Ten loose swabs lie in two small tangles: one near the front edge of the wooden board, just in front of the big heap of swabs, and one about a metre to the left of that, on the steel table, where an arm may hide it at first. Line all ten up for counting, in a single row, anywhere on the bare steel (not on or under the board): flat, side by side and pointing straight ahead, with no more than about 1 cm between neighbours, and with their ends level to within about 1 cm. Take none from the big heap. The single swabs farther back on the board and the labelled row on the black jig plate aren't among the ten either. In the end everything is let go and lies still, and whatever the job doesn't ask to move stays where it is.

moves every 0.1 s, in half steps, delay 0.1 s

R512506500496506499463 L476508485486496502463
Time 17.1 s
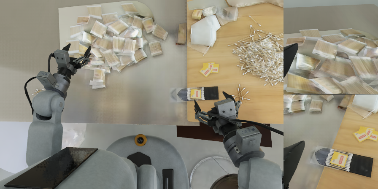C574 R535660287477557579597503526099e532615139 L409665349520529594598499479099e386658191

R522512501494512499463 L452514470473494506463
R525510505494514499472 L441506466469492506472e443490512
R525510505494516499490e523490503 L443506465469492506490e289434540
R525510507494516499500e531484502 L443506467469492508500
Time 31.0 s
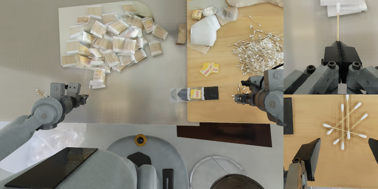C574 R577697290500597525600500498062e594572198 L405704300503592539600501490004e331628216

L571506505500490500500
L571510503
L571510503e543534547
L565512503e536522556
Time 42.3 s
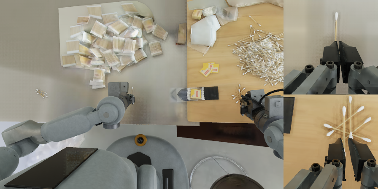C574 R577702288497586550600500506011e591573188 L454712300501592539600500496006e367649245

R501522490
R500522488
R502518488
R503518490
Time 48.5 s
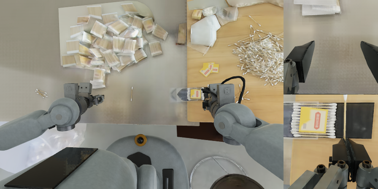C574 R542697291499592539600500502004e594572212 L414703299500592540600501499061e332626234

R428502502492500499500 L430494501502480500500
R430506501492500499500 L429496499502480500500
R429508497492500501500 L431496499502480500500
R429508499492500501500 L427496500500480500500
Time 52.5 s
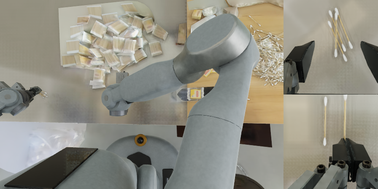C574 R461713299500598522600500497004e534587292 L326711306467589531569500572061e315593218

hold
hold
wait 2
R490508501 L505510493498500498460
R478514501 L510520485497500496460
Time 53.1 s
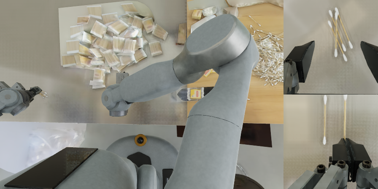C574 R460713298501598522600500497004e533588292 L326711305467589531569500573057e315593218

R478520501500502500500 L510526487496500497460
R486520504 L505526491496500497479
R494516503 L504518497497500496490
R496514503 L500512498
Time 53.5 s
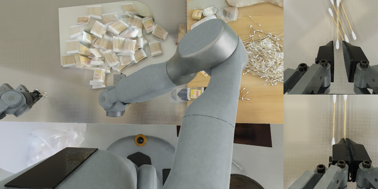C574 R457717298501598522600500496004e529591293 L328716303469591529569500573014e315595218

R496514503 L502512498
R498514502 L502514498
R498510502 L500510500
R498510500 L500510500
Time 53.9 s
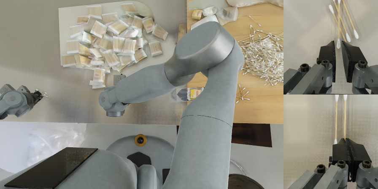C574 R456719298501598521600500496004e528593292 L328718303470591528569500573012e316597218

R498512502 L500512500
R498510502 L500510500
R500506502 L500504500
hold
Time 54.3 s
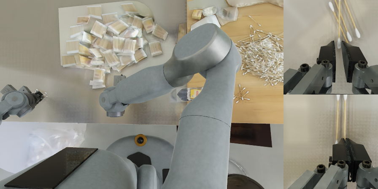C574 R456721299501598522600500496004e527594292 L328720303470591528569500573012e316598219

hold
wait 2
R500500500500500500505 L500502500500500500493
R500500500500500500505 L500502500500500500493
hold
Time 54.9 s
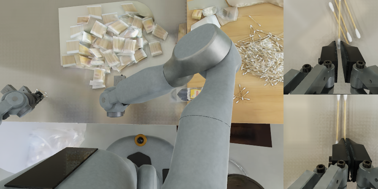C574 R456721299501598522600500496005e527594292 L328720303470591528569500573006e316598219

hold
hold
hold
R500484500 L500484500
R500466500 L500466500
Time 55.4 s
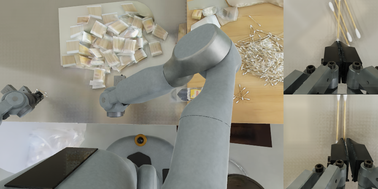C574 R456721298501598522600500496006e528593292 L328720303470591528569500573004e316597218

R501450504 L500452502
R500444512 L504448503
R499462510 L505466505
R499482508 L505486505
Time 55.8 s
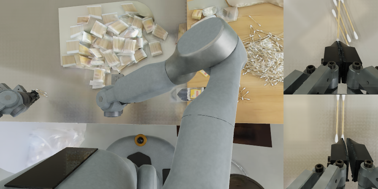C574 R455714297501598521600500497006e529590293 L327712302470591528569501573004e315592218

R503492508
R505494507
R503494508
R501496506
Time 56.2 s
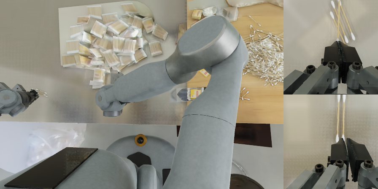C574 R455713298501598521600500496006e529589293 L328711303470591528569500573004e315591218

R501496504
hold
hold
hold
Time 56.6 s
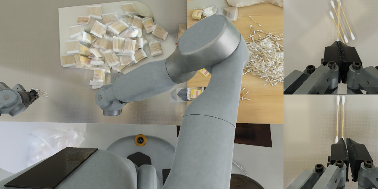C574 R456712299501598522600500496006e530588293 L328711303470591528569500573004e315591218

hold
R526486499500500500540 L524490497
R550472497500500500540 L548480496500502500500
R566468497500500500540 L566478499502512500500
R564470495500498500527 L569480501502518500500
